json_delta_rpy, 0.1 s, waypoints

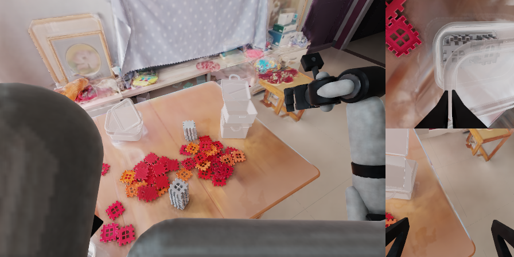R 546 -271 318, 73 -13 -68, 2 -98 21, 89. L 212 393 117, -26 9 -96, -90 35 28, 4. Base. Camera 63 61 681, 69 1 -72, 2 -100 0

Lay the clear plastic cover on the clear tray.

{"right": {"position": {"x": -0.1, "y": -0.5, "z": -0.9}, "rotation": {"roll": -0.1, "pitch": 0.0, "yaw": -0.2}}, "left": {"position": {"x": -5.9, "y": -8.1, "z": -8.0}, "rotation": {"roll": 0.1, "pitch": 0.0, "yaw": -1.1}, "grip": 0.00}, "base": {"forward": -0.1, "left": 0.0, "turn_left": 0.0}}
